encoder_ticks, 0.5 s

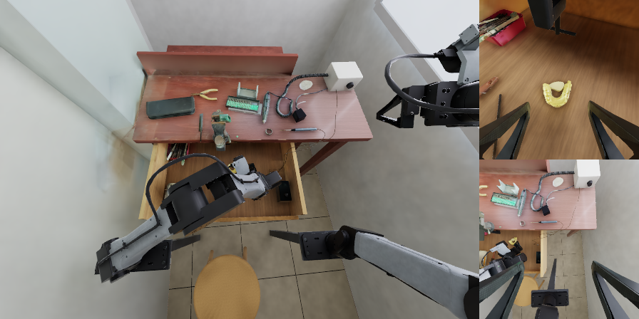R joints -14 76 99 -85 -5 -12, 268 -360 318, 48 -3 -88, -2 -100 2, 98. L joints -64 150 92 -32 -50 -91, 301 -14 -110, 68 35 -65, 45 -89 0, 86. Camera 70 5 574, 39 -5 -92, -5 -100 3
1893,2912,3176,1082,1990,1914,98,1319,3758,3090,1680,1484,1009,86

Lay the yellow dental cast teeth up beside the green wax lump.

1893,2912,3176,1082,1990,1914,98,1345,3771,3069,1752,1481,1062,86
